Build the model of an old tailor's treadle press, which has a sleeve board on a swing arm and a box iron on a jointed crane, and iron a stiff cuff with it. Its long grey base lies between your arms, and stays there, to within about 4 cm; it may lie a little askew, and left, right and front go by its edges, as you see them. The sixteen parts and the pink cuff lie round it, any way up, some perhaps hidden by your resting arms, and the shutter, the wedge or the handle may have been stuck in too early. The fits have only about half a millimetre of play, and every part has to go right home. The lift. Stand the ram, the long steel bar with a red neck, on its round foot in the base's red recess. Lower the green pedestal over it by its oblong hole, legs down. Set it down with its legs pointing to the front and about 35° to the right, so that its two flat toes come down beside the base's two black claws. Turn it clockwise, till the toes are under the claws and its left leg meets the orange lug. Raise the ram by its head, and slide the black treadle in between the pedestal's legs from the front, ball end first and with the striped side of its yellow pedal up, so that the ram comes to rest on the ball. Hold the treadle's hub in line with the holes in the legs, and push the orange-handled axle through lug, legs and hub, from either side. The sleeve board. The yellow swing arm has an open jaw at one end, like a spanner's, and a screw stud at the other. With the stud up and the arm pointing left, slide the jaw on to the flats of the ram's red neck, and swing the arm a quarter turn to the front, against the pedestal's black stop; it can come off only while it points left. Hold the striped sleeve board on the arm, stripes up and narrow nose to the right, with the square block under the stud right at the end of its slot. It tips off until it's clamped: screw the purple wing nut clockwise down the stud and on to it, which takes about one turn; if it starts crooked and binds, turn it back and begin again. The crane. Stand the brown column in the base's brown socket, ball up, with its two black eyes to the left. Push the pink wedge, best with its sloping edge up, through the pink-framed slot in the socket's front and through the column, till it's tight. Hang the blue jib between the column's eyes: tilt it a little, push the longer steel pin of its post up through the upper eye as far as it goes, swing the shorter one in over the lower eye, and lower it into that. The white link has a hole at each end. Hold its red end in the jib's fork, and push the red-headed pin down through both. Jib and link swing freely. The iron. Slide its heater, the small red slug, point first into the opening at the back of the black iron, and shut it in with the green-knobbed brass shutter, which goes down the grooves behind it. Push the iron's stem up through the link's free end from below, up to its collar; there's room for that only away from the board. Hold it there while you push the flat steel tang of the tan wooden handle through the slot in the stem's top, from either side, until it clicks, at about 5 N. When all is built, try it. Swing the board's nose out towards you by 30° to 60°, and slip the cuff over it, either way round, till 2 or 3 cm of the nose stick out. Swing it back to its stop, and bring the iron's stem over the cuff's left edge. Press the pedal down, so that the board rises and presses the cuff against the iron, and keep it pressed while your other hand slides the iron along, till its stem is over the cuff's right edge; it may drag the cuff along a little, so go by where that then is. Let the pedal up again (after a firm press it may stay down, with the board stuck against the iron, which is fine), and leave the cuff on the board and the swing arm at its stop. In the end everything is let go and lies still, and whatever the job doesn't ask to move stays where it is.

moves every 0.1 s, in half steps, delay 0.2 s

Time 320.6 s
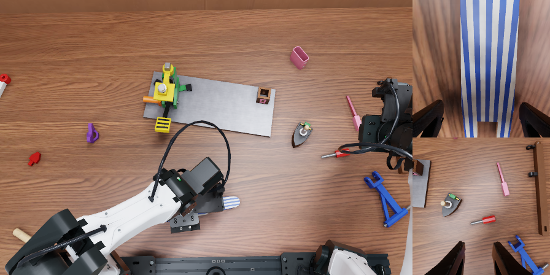C571 R583671316503589546600500494027 L486724282501600505513504401069

L487514488494498502500
L487514488494498502500
L487514488494498502500
L487514488494498502500
L487514488494498502500
L487514488494498502500
L489510491494498502500
L495506494
L497504497
L497504497
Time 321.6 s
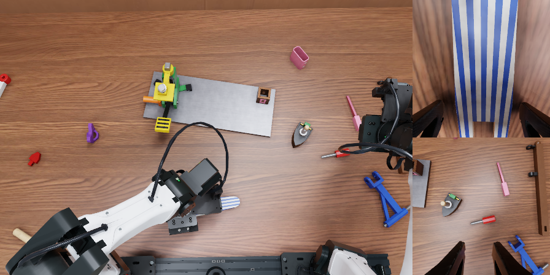C571 R583671316503589546600500494027 L484725281499600503514503401069

L497502497
L497502497
L497502497
L497502497
L497502497
L497502497
L497502497
hold
L499502498500500500460
L499502498500500500460
L500500500500500500460
L500500500500500500460
L500500500500500500460
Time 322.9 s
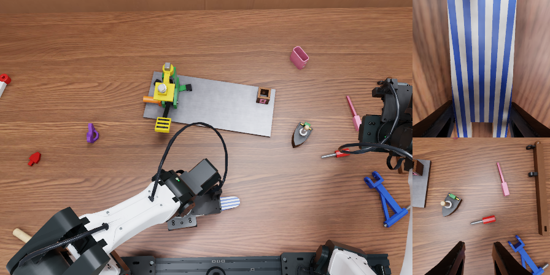C571 R583671316503589546600500494027 L484725281499600502514502401047

L500500500500500500460
hold
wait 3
R487502498503492500531 L500482500
R475504495507484499531 L499462498
R458506492511470498514 L505444509
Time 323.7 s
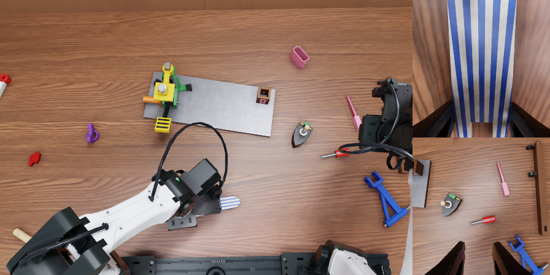C571 R583671315503589546600500494045 L484725280499600501514502401047

R447518488513462499500 L518430527506502495490
R437524486511456501500 L537424558515512487490
R432528486511452501500 L545424572520526483490
R434526489511454501500 L546428582521534482490
R437526489508456501500 L544434584520540483490
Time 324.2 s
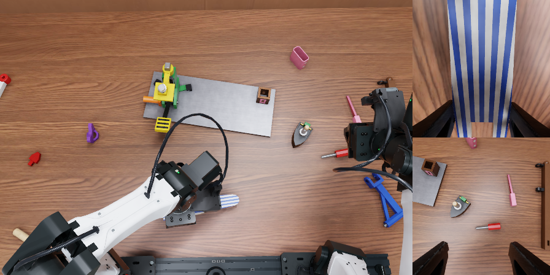C571 R576670314495582557599497513058 L485716284499600500512501401047

R447524491506464500500 L538446571515536487490
R448524489506464500500 L537452566513538491490
R447524488508464501500 L538450568513538491490
R450524488507466502500 L537452566512534489490
R448526487506466500500 L538448568514536488490
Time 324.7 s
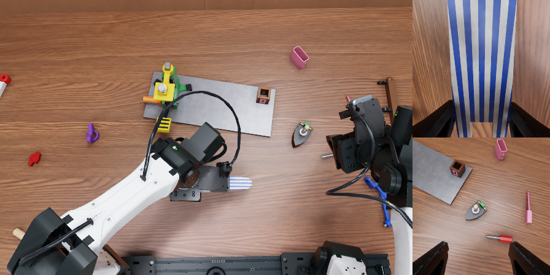C571 R567671312483577561594493534058 L491708297507599508493509401047

R447526488506464500500 L541446571514538488490
R451526487504466502500 L538450565514536488490
R450524488507464502500 L540448566514536488490
R446526486508462501500 L541446568514538488490
R448526487506466500500 L538450562514534488490
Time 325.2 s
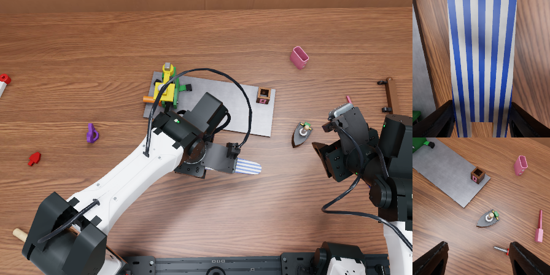C571 R560671311473572563586488551058 L496701310514598512475515404047

R446526484506464500500 L537450561514536488490
R444526485508462501500 L536450556514536488490
R453526486506468500500 L532458546512528489490
R451526484506466500500 L527462537511522491490
R449526484506464500500 L525466531508518493490
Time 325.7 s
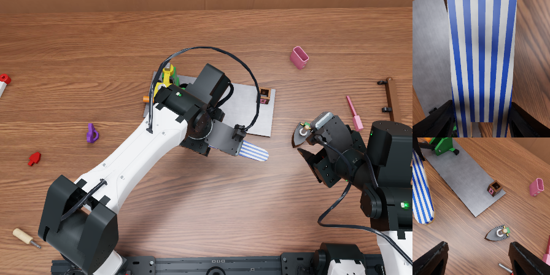C571 R551672309461567563573482566058 L502694322522596515459523412047

R454526484504468502500 L522468528506514492490
R457524484504470502500 L518472524506512492490
R461524486504472502500 L516474518505512493490
R463524485503472500500 L516474518506510495490
R466526485500476500500 L516474518506508495490
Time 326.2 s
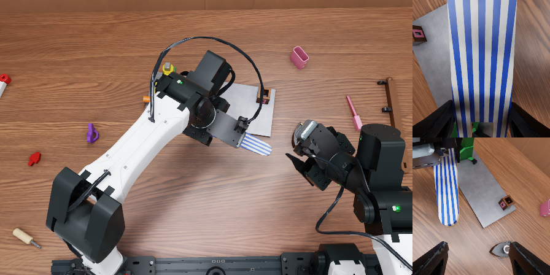C571 R545673308451563560561476575058 L504692326525596514454525415047

R468524485500478500500 L513476515506506495490
R470526487500480500500 L512478511506506495490
R471526488500482500500 L511480509505504496490
R474526488498484501500 L511480509503504495490
R481524487497488503500 L511480509503504495490
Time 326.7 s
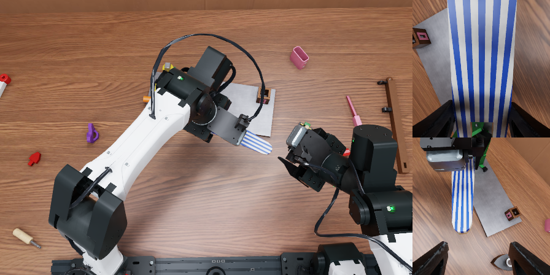C571 R540673307445561557552472581058 L505691327526596515452526416047

R485524489494490502500 L511480509503504495490
R488522489494492502500 L511480509505502496490
R489522491494494502500 L511480509505502496490
R489522491494494502500 L509480508505502496490
R489522491494494502500 L509480508505502496490
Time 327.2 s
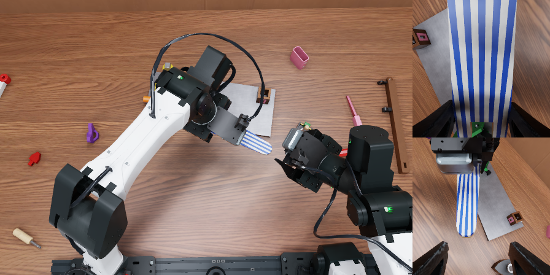C571 R539673306443560556550471582058 L505691327526596514451526416047

R491524492493494501500 L509480508505502496490
R491524492493494501500 L509480508505502496490
R491524492493494501500 L509480508505502496490
R491524492493494501500 L509482508505502496490
R491524492493494501500 L507490505
R491520492494496502500 L504494502
R492518494496496501500 L503496500
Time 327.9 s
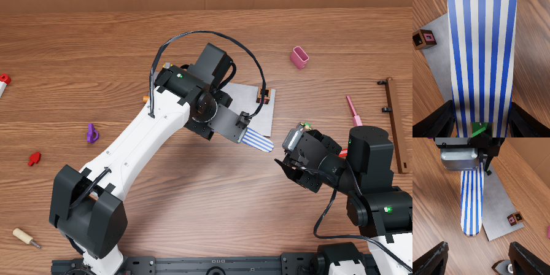C571 R539674306443560556550471582058 L505689328527595516452528417047

R492518494496496501500 L503496500
R492516497496496501500 L503496500
R493516495496496501500 L503496500
R493516495496496501500 L503496500
R493516495496496501500 L503496500
R493516495496496501500 L503496500
R493516495496496501500
R495512497
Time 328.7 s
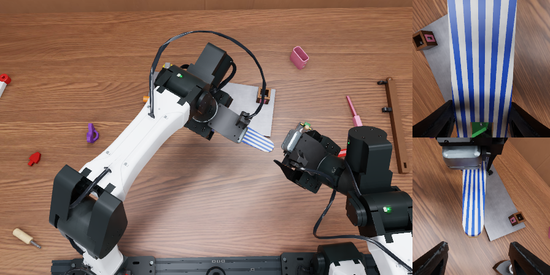C571 R539675306443561555549472582058 L506689328528595516451528417047

R496508498
R497504500
hold
hold
R489512509
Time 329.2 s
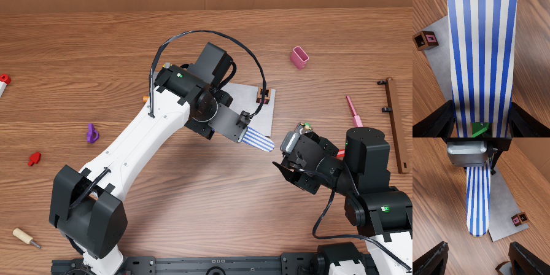C571 R538676305442561554548472583058 L506689328528595516451528417047

R479522518
R476532521
R482536521493508498500
R490532519493510498500
R496526517493512498500
R499520517494510500500
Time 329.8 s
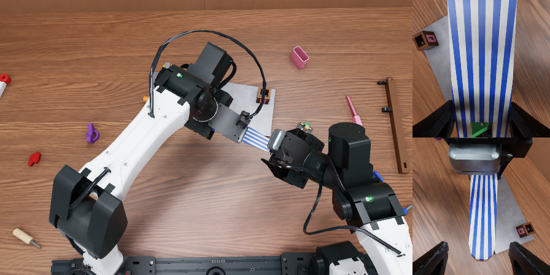C571 R532680309439560552544472585058 L506689328528595516451528417047

R499518514496510498500
R501516513496508498500
R501516513496508498500
R499516514496508498500
R498516513496508498500
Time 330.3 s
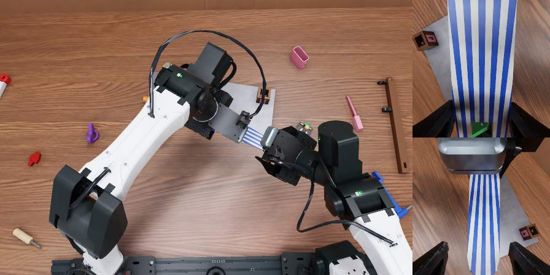C571 R530683311439560552545473585058 L506689328528595516451528417047

R504512510496508498500
R507510508497510497500
R508506506499508498500
R508506506499508498500
R508504506499508498500
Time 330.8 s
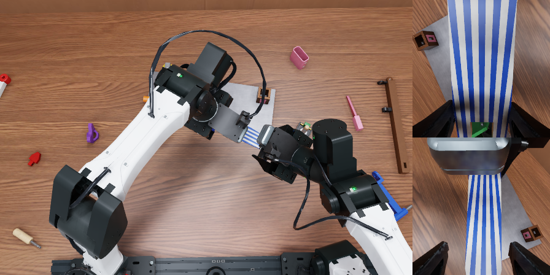C571 R528685312439561551545473585058 L506689328528595516451528417047

R508502506499508498500
R508502506499508498500
R508502506499508498500
R508502506499508498500
R508502506499506498500
R508502506499506498500
R507502505499506498500
R507502505499506498500
R508502506499506498500
R507502505499506498500
R507502505499506498500
R508502506499506498500
R507502505499506498500
R507502505499506498500
R507502505499506498500
R508502506499506498500
R508502506499506498500
R507502505499506498500
R507502505499506498500
R507502505499506498500
R507502505499506498500
R507500505499506498500
R505500503
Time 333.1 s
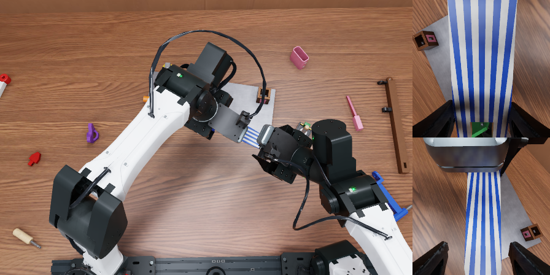C571 R529685312440561552546473585058 L506689328528595516451528417047

R505500503
R504500502
R504500502
R504500502
R504500502
R504500502
R504500502
hold
R503498500499502498460
R501498502499502498460
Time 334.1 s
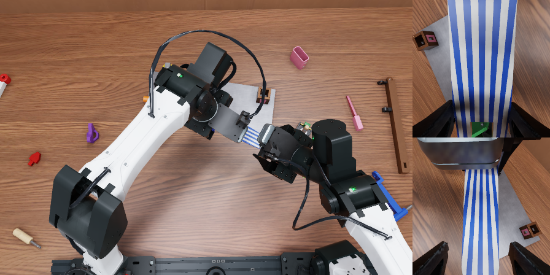C571 R529685312441561553547473584058 L506689328528595516451528417047

R501496502500500500464
R501496502500500500471
R498496501500500500471
R498496501500500500471
R501496502
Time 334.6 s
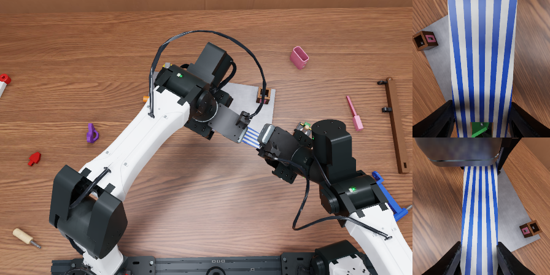C571 R530685312442562553548473584030 L506689328528595516451528417047

R501496502
R498496501
R498496501
R501496502
R501496502
R500496500
R498496501
R500496503
R500496500
R500496500
R500496503
R500496503
R500496500
R500496500
R501496502
R500496503
R498496501
R500496500
R501496502
R500496503
R498496501
R500496500
R501496502
R498496501
R498496501 L500500500500500500536
R500496500 L499500498500500500536
R498496501 L499502498500500500528
R498494501
R498494501 L495492497
R498494501 L492482494
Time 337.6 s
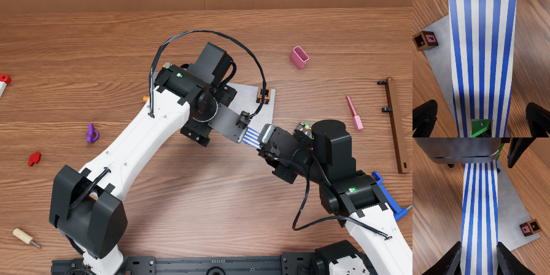C571 R530686312442562553548474584030 L506689328528595516451528417082

R498494501 L491472492
R498494501 L488464492
R497494503 L485456492
R498494501 L485454492
R498494501 L484450490
R498494501 L482448489
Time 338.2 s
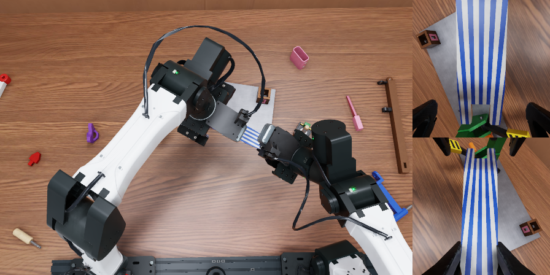C571 R530686312442562553548474584030 L504683327528595516452528417082

R496494501 L484450490
R496494501 L485452492
R498494501 L489470494
R498494501 L493486495
R498494501 L495496494
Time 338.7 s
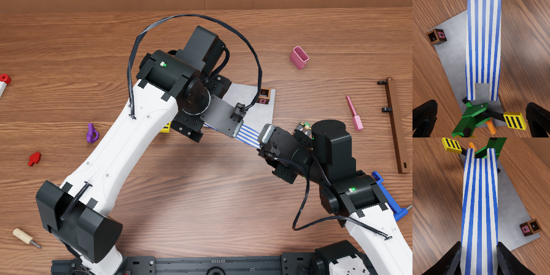C571 R530686312442563553548474584030 L501673326528595517452529417082

R496494501 L495498494
R496494501 L495498494
R498494501 L495498494
R498494501 L495498494
R498494501 L495500494
R497494503 L495500494
R496494501 L495498494
R497494503 L495500494
R498494501 L495500494
R498492501 L495500494
R497494503 L495500494
R497492503 L495500494
R497492503 L495500494
R497492503 L496498495
R497492503
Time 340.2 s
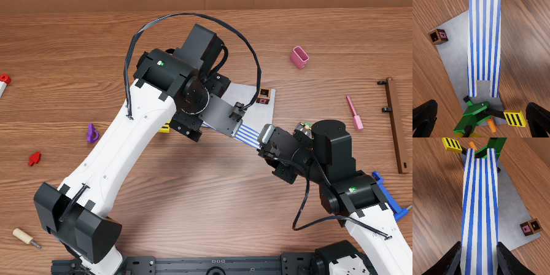C571 R530686312442563552548474584030 L501673325528595516451529417082

R497492503
R497492503
R497492503
R497492503
R497492503
R497492503
R498492501
R498492501
R498494501
R497496500
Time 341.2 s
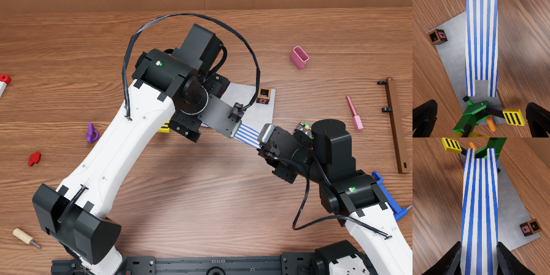C571 R530686312442563553548474584030 L501672325528595516451528417082

hold
hold
R498492510497496503490 L492498499502496496460
R496486522495492504490 L484494500505492493460
R489480533494484508490 L473492500507486486480
R489478539494476511490 L470494499508480482500
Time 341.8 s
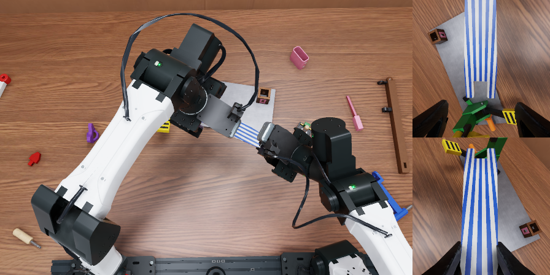C571 R529684314441563551547476585030 L499671325529594518453530417043

R483480547492468515490 L462500499509472476500
R478480551492462518490 L459504496508468472500
R474488552492458521490 L455508494506466471500
R472494553493456522490 L455510494505466469500
R473502548496456522490 L455516494505466469500
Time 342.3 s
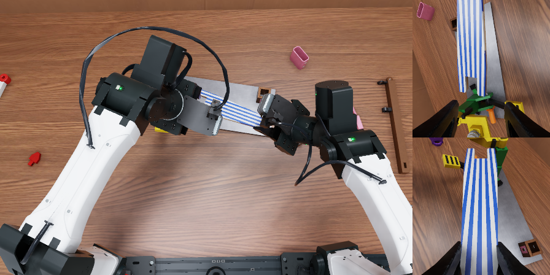C571 R526682326429562535536488593030 L491668326540585535473548416041

R477508544497458524490 L455520494504466468500
R482508534500466521490 L457526493505466466500
R487508527503474519490 L458528494504468465500
R490506516505480514490 L457534493502468466500
R493508514503484513490 L456538496501468465500
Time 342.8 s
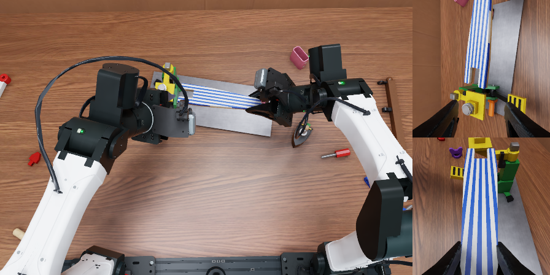C571 R522685337418555514516498599030 L479668326547569555504561421041

R498506507501490510490 L456542496501468465500
R501504502501494507490 L455546494502468463500
R503500497500498506490 L457550493502468463500
R505498496 L455554494501468462500
R505500496 L456558496494468466500
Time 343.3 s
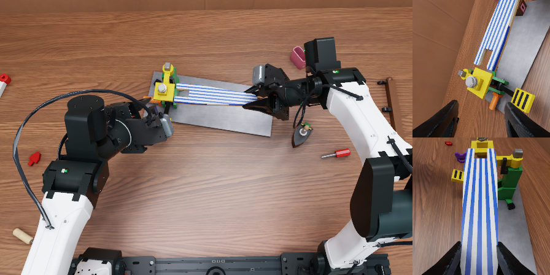C571 R521686339415552510510497599030 L470671327546552571531566431041

R505500496 L458560497486468469500
R505500496 L460556500475468477500
R505500496 L459552504466466482500
R505500496 L457550508461462489500
R505500496 L451542517461460492500
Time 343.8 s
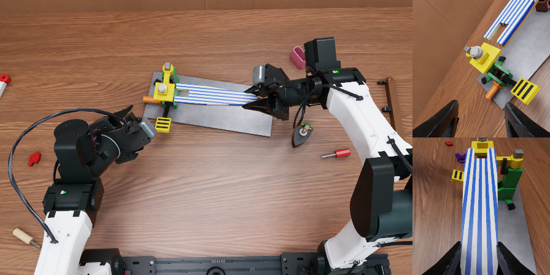C571 R521686339415552510510497599030 L461679326540546579555557439041

R503502497 L446528523466458495500
R502504496 L445526525468458496500
R502504496 L445530522465458496500
R502506496 L443530520465456496500
R500506497 L445528522466456498500
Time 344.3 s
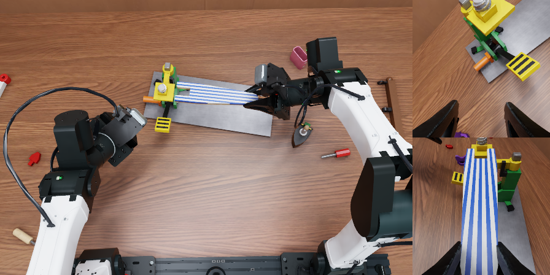C571 R521685339414550510510496599030 L453688326527565571570537439041

R500506497 L445530519466458498500
R502506496 L445530519467458499500
R502506496 L445532519466458501500
R502506496 L445532519466458501500
R500506497 L445534519466458501500
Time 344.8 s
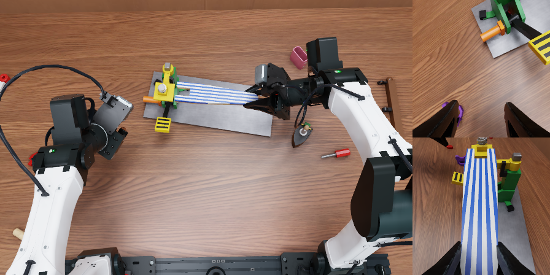C571 R521685339414550510510496599030 L444694327513583555584520450041

R502506496 L445534516466458501500
R502506496 L445534516466458501500
R500506497 L445534516466458501500
R500506497 L445536516464460502500
R500506497 L447538515464460502500
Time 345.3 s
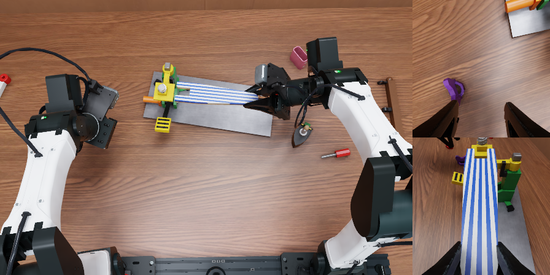C571 R521685339414550510510496599030 L435699329505594534594507468041

R500506497 L449536515469462504500
R500506497 L460528511477470504500
R500506497 L465526509480474504500
R500506497 L468524509480476504500
R500506497 L468528509480478504500
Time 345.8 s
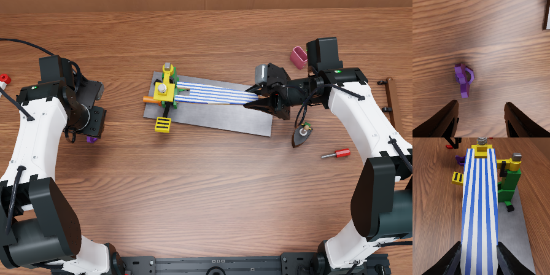C571 R521685339414550510510496599030 L429703330503599516599500485041

R500506497 L471528507480480504500
R500506497 L473528505483482505500
R500506497 L473526508484484506500
R500504497 L473526505484484506500
R500504497 L476526505487488506500
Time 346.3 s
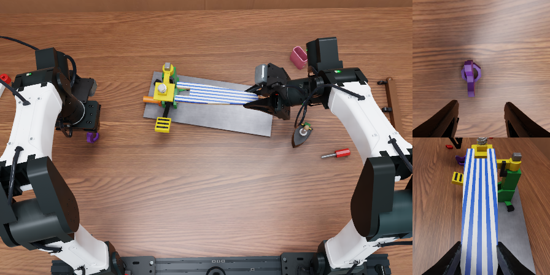C571 R521685339414550510510496599030 L425705331503600506600498495041

R500502497 L481522503490492506500
R500502497 L486520502492494507500
R500502497 L487518503492496507500
R500504497 L487518503492496507500
R500504497 L487518503492496507500
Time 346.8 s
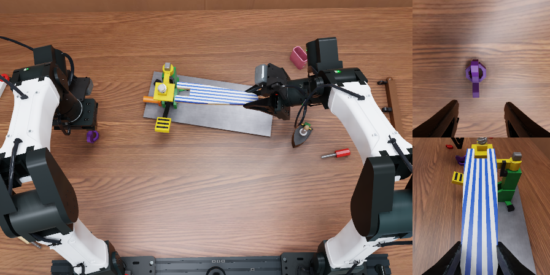C571 R521686339414550510510497599030 L424706331503600503600497499041

L487520501492496507500
L487520501494496505500
L487520501492496507500
L489520499492496507500
L490520501492496507500
L490520501494496505500
L490520501494496505500
L490520498491498505500
L490520498491498505500
L490520501494498505500
L489520502494496505500
L490520501494496505500
L490520498491496505500
L490520498491498505500
L490520501494498505500
L489520502494498505500
L490520501494496505500
L489520499491496505500
L490520498491496505500
L490520501494498505500
L490526501494496505500
L492532499492496507500
L490548498491496505500
L487564498491496505500
L489562491488498505500
L492566485487498503500
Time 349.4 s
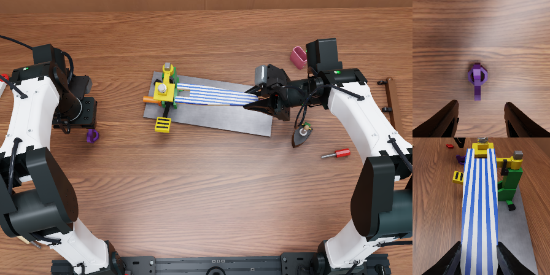C571 R521686339414550510510497599030 L423707333502600506600498500041

L492562488488498505500
L491562487488498505500
L492560485487498503500
L492556485488498505500
L492554485488498505500
